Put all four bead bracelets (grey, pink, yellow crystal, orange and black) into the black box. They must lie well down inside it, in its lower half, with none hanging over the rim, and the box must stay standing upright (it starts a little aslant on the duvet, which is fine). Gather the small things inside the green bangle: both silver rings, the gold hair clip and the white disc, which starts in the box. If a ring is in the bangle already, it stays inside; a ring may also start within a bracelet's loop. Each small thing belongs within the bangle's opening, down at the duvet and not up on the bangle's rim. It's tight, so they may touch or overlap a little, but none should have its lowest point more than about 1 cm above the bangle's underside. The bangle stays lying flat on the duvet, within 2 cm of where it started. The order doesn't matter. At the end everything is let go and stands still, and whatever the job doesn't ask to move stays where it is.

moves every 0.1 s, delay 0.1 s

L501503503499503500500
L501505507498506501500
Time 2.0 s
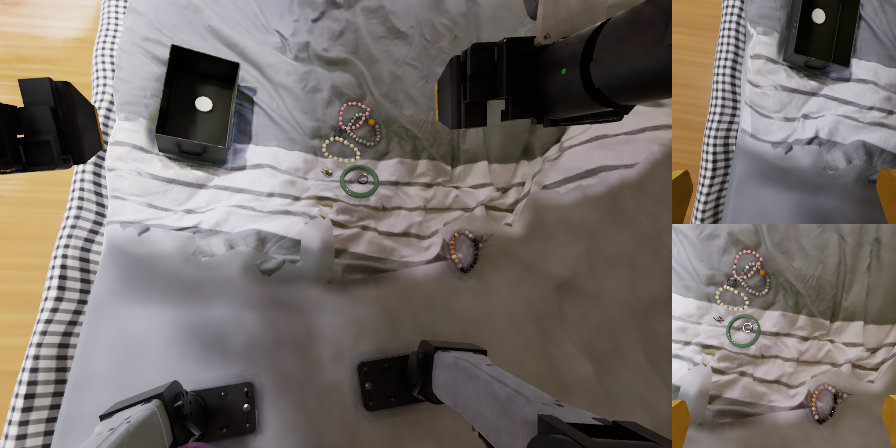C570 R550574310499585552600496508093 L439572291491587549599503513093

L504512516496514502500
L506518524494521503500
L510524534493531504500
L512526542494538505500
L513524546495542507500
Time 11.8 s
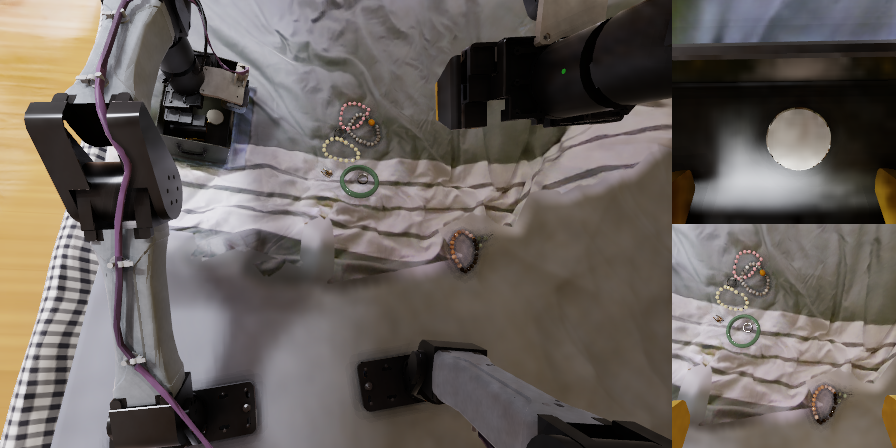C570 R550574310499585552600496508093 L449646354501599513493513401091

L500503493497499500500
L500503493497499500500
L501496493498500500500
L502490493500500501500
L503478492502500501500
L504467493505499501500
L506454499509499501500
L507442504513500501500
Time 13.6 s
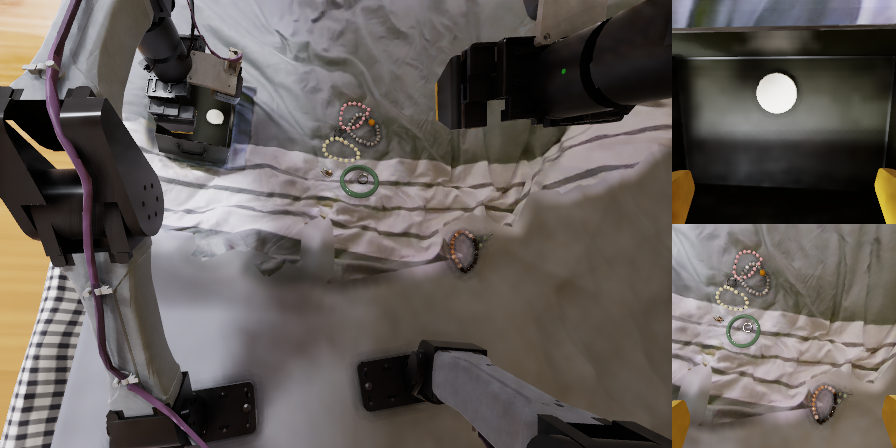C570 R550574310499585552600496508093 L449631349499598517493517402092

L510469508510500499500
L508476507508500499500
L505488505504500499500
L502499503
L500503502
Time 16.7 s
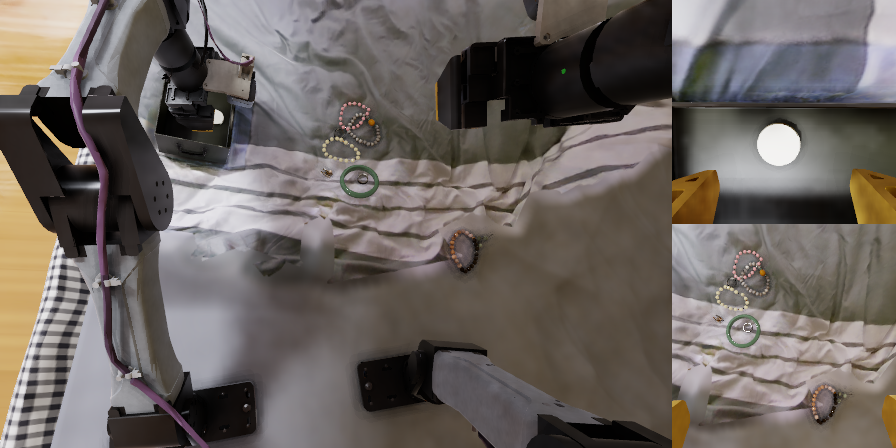C570 R550574310499585552600496508093 L456639350510598514494515401065

L496507503498500498500
L495506503
L495507499497500499500
L495505496496501499500
L496505497496501499500
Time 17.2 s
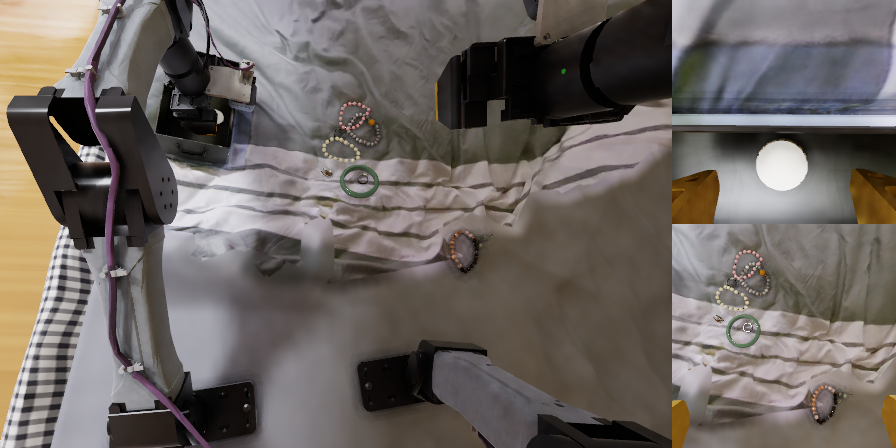C570 R550574310499585552600496508093 L455643352512598513495514401065

L496505495495501499500
L495505493494501499500
L495503492494501499500
L496500492495501499500
L497498491496501499500
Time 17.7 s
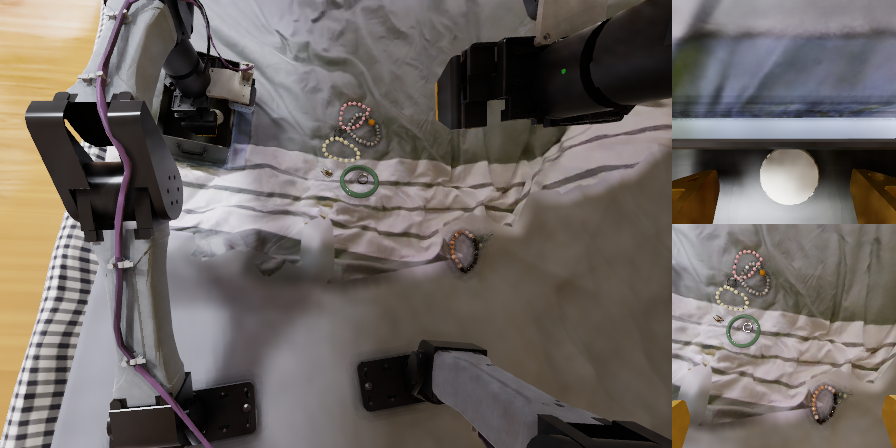C570 R550574310499585552600496508093 L454647353512599511495511401065

L498496491497501500500
L498496492497501500500
L498496492497501500500
L498496493
L498496496
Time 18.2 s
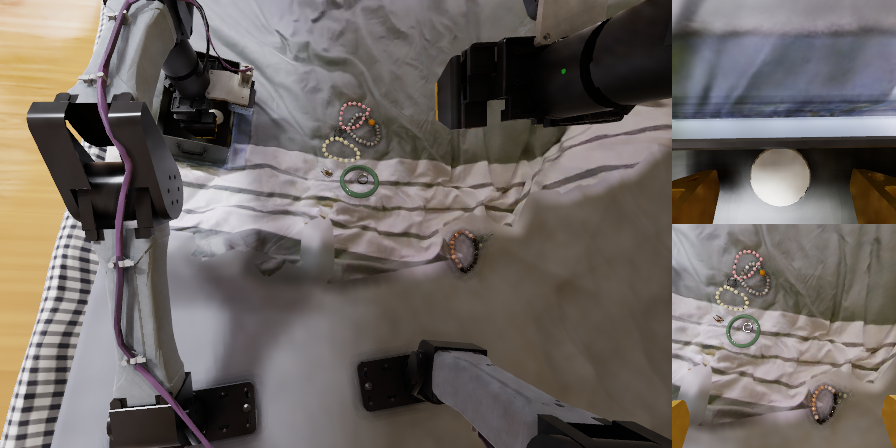C570 R550574310499585552600496508093 L454647351512599508494508401065

L498496498
L499496501
L500497501
L500497502
L500498502
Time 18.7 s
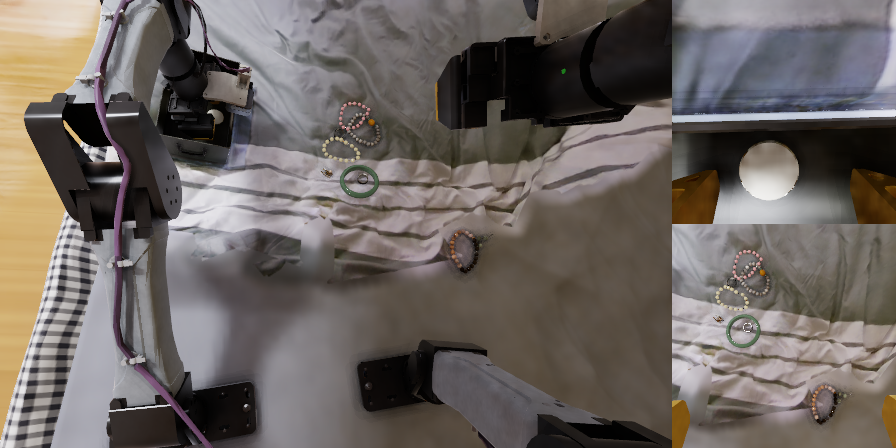C570 R550574310499585552600496508093 L454646350513599507494507400065

L500498502
hold
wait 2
L503500503
L505501505
L506503505
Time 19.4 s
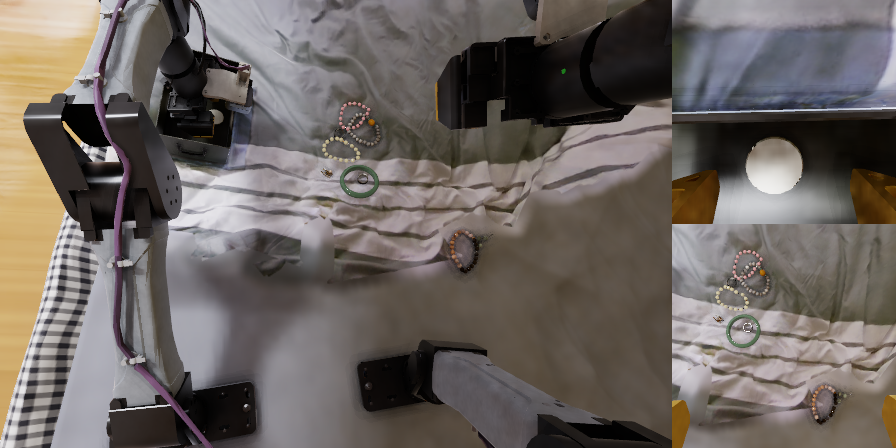C570 R550574310499585552600496508093 L454644352512599509494510401065

L505510500
L504514495495499499500
L503516495496499499500
L502516497497499499500
L502517498
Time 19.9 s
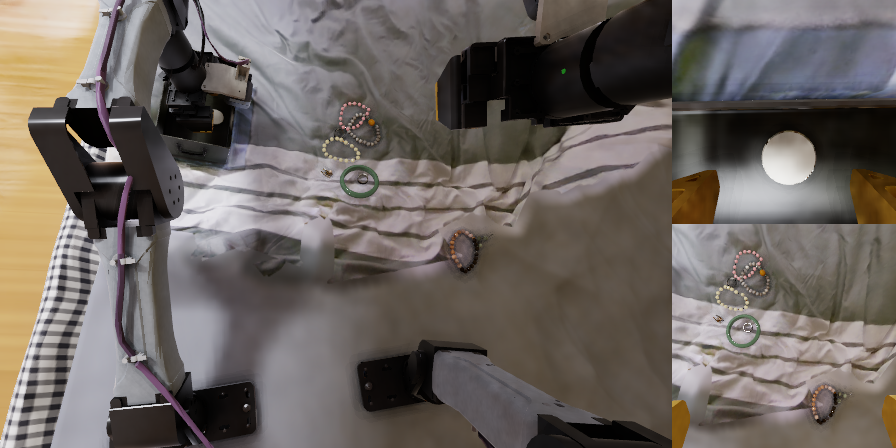C570 R550574310499585552600496508093 L453644353512599510494510401065

L502519499
L502520499
L503519500
L503518500
L502517500
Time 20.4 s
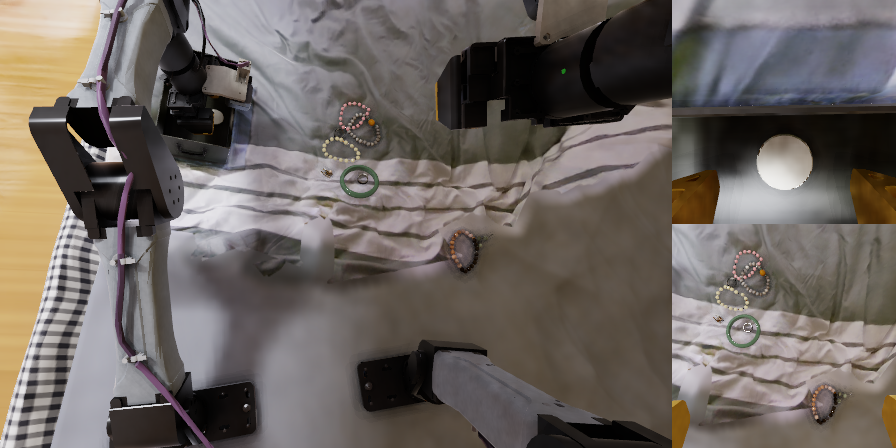C570 R550574310499585552600496508093 L453645352512599509494510401065

L503516500
L503515500
L502513501
L502510500499500500460
L501507500499500500460
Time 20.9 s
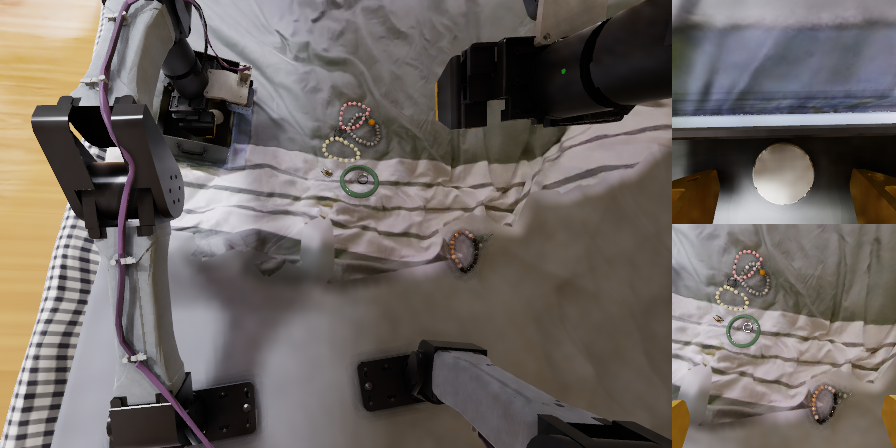C570 R550574310499585552600496508093 L454647352513599508494509401055

L501504498499500500478
L499504498499500501493
L499504498499500501493
L499504498499500501493
L499504498
L499504498
L499504498
L499504498
L499504498
L498504498
L498504498
L498503498
L499497497501499501490
L499491497503499501490
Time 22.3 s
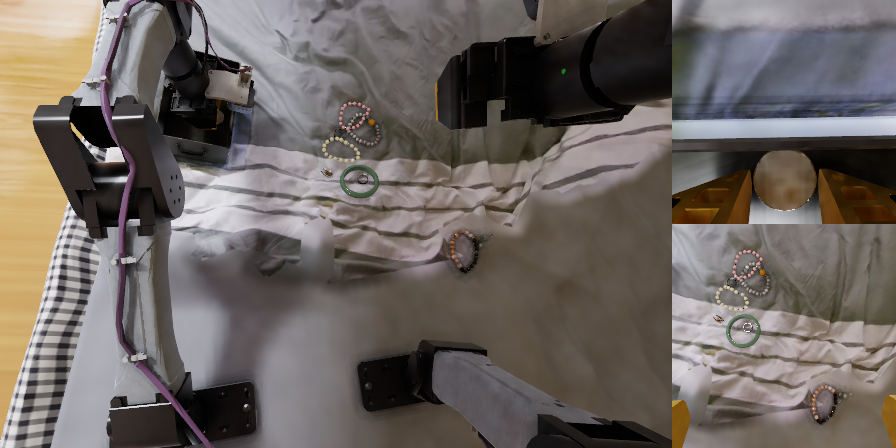C570 R550574310499585552600496508093 L454648353513599509494510401031

L499478495
L499465494
L499453493504499501490
L499440492506499501490
L499421491510498500490
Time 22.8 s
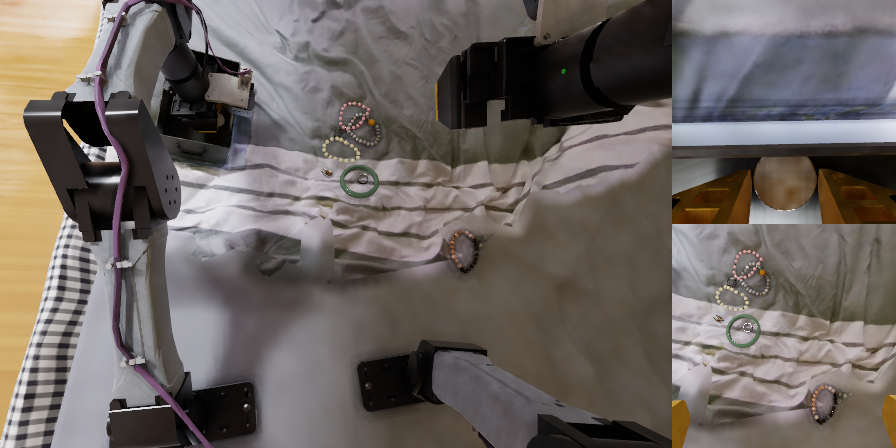C570 R550574310499585552600496508093 L454647351514599508494509401031

L500407488511496498490
L503400484511495496490
L504402480511494494490
L514420478507494492490
L522435475504494491490
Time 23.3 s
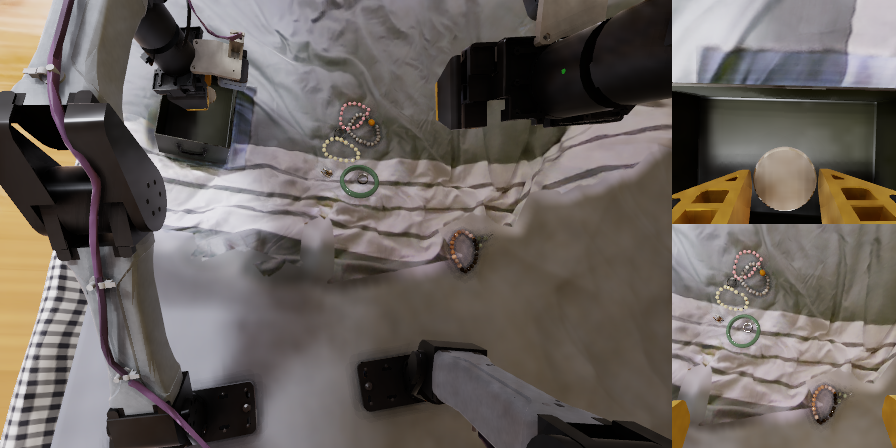C570 R550574310499585552600496508093 L456625348516597517498518402031

L540462472496494489490
L553485468489493489490
L568502464485494489490
L573508463484493489490
L571506466487492490490
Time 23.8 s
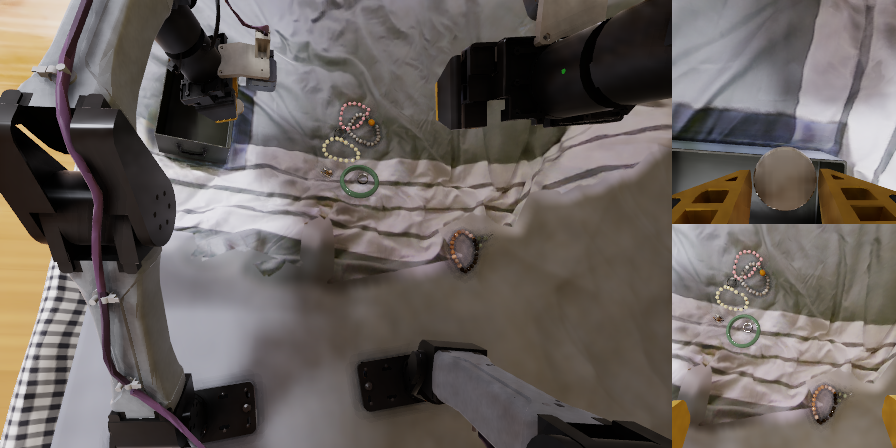C570 R550574310499585552600496508093 L475627336527596500506499400031

L568500475491490491490
L567498480497489490490
L568499483502489489490
L563498485504490489490
L559493494507490489490
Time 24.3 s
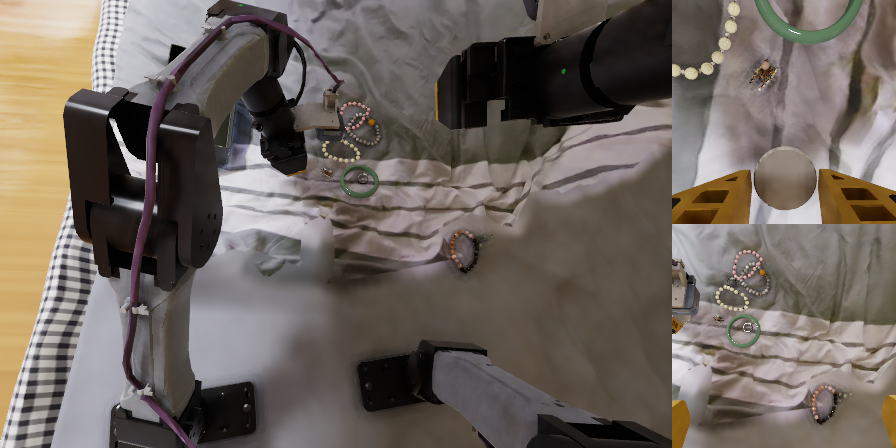C570 R550574310499585552600496508093 L498640323532593485512480403031

L545485504510491490490
L533479508510493491490
L520473512510495492490
L512469513509496493490
L508468511509497494490
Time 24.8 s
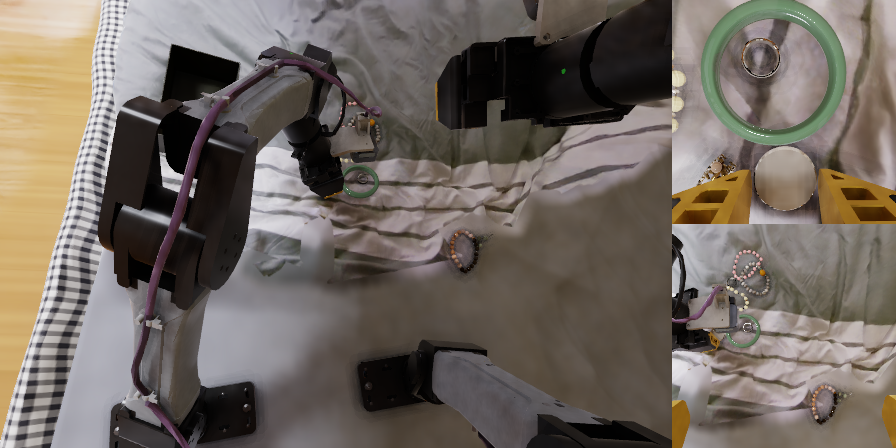C570 R550574310499585552600496508093 L512646319538592487518479404031

L506468508508498495490
L505468507508499496490
L505468507507500496490
L505471506507500496490
L503479505505500497490
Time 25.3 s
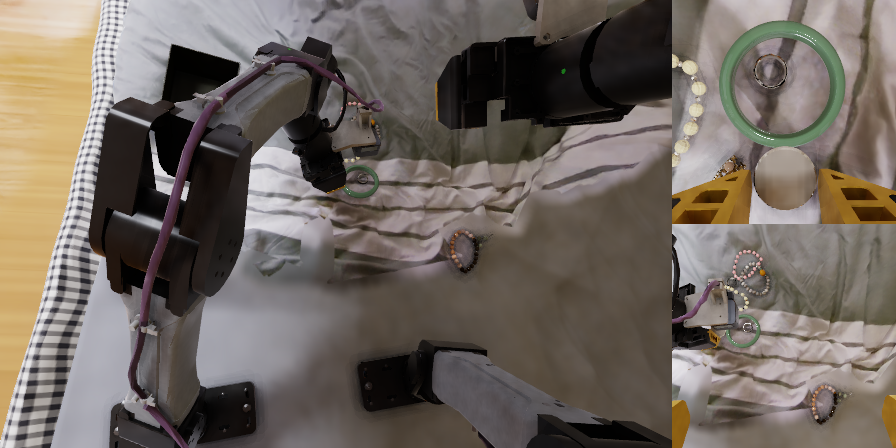C570 R550574310499585552600496508093 L513643320540591492519483403031

L502488503503500498490
L501496502
hold
hold
hold
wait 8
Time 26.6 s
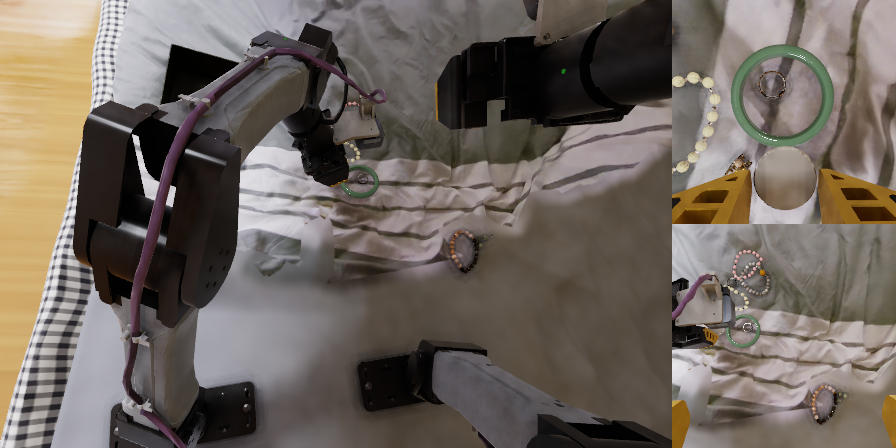C570 R550574310499585552600496508093 L514638321543590495519486403031

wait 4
L505504500
L510505500
L516508500
L520511499
L521515498
L514517499497500501490
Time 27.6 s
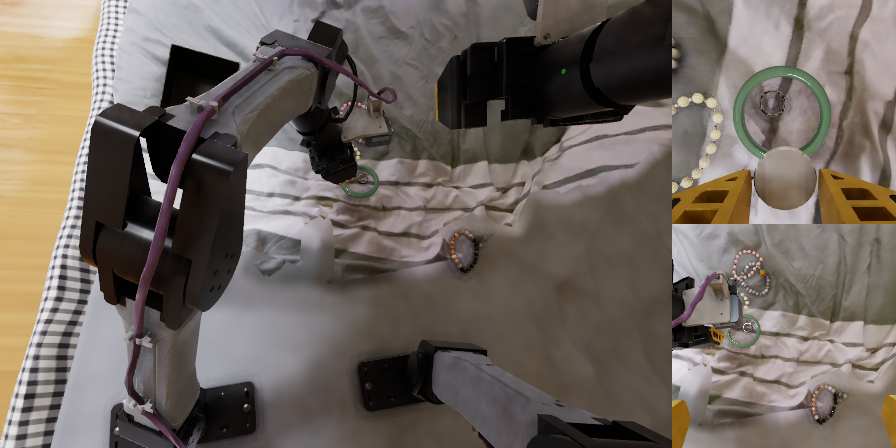C570 R550574310499585552600496508093 L519637321544590497518488402031

L508520499497499501490
L504521499497499502490
L505521498497499502490
L504522496497500502490
L503524495496500502490
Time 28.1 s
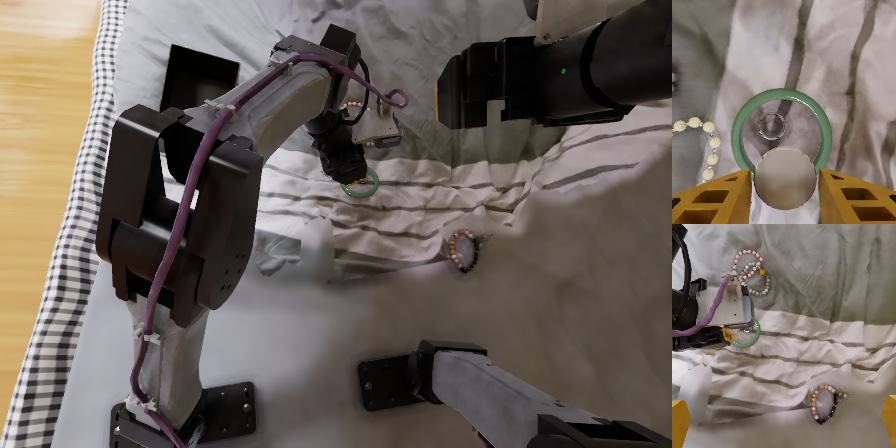C570 R550574310499585552600496508093 L521638322544590497519488403031

L501525494496500502490
L500527494496500502490
L499526493496500502490
L498525491495500503490
L498524489494500503490
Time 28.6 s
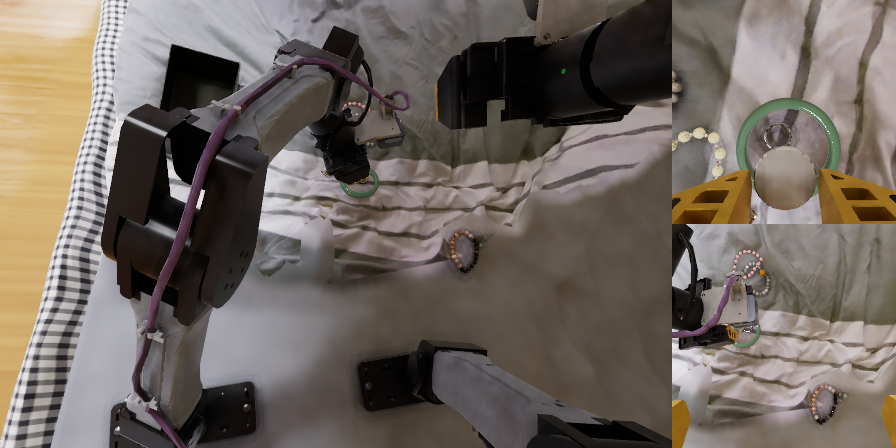C570 R550574310499585552600496508093 L523639323545589499519489402031

L498524489494500503490
L498524489494500503490
L497524489494500503490
L497521490495500503490
L498512494497500502490
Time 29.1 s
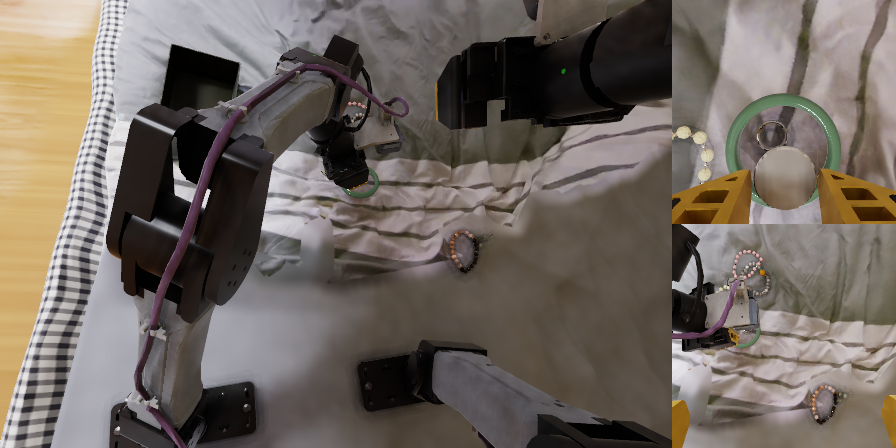C570 R550574310499585552600496508093 L522643322544590496519486403031

L499503499
hold
L500499501
L499499501
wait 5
L499499501500500500514
L499499501500500500508
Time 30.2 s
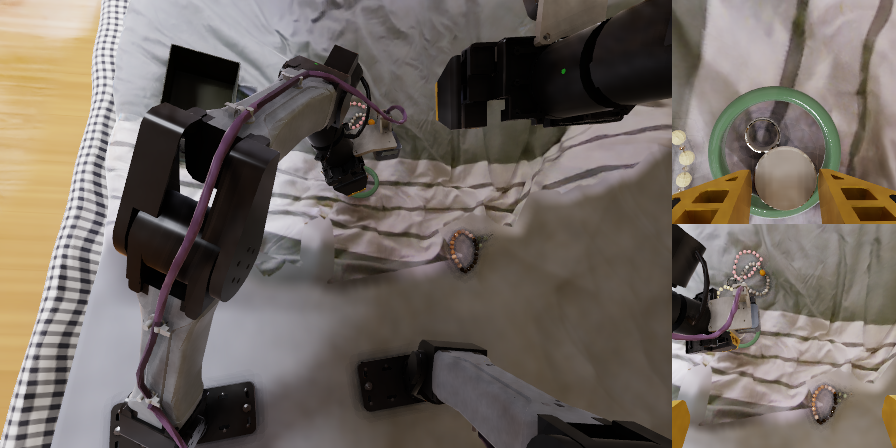C570 R550574310499585552600496508093 L522646320543590494519484403032

L499499500500500500505
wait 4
L499492501
L497486502
L493470504502496500500
L489454505502491500500
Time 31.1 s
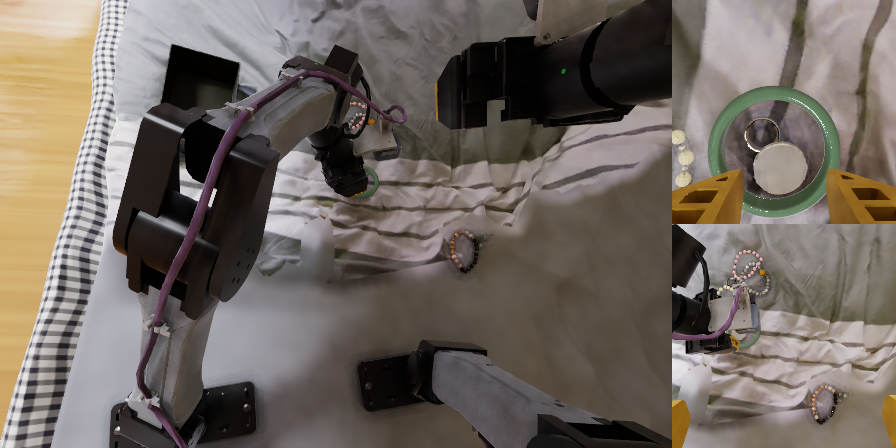C570 R550574310499585552600496508093 L522645320543590494519484403039

L475442500504483499500
L462433496506477499500
R497505502499499500500 L449432488507472499500
R494511505499497500500 L444440485507470500500
R485526512496493501488 L443448483505468501500
